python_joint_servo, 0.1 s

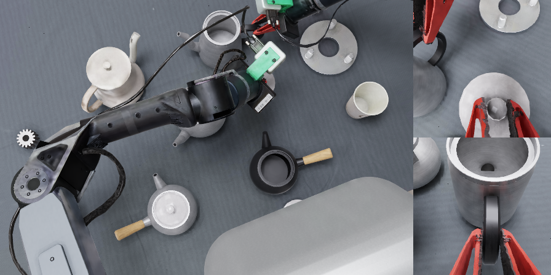R joints 23 137 -99 27 -41 -56, 541 -182 95, 18 70 -69, 97 -25 1, 12. L joints -25 173 -77 36 58 -31, 424 -133 128, 22 -57 -79, -93 -36 -1, 17. Camera 216 69 919, 17 -7 -98, -38 -93 0
right.servo_j([0.398, 2.395, -1.733, 0.465, -0.720, -0.985])
right.gripper.move(0.012)
left.servo_j([-0.438, 3.022, -1.351, 0.635, 1.013, -0.543])
left.gripper.move(0.017)

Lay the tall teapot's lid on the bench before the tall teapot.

right.gripper.move(0.000)
left.servo_j([-0.288, 3.030, -1.421, 0.701, 0.971, -0.429])
left.gripper.move(0.000)
